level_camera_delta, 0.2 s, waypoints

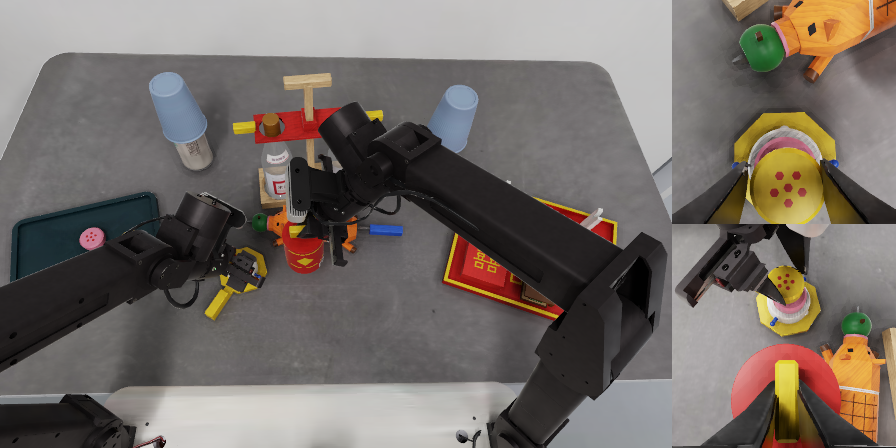R -32 583 291, -56 83 -5, -10 0 100, 12. L -151 678 283, 22 89 40, 88 0 -48, 42. Camera 747, 3 89 46, 100 -3 0

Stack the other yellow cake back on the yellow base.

R500501500501500500488 L502497504502499500458
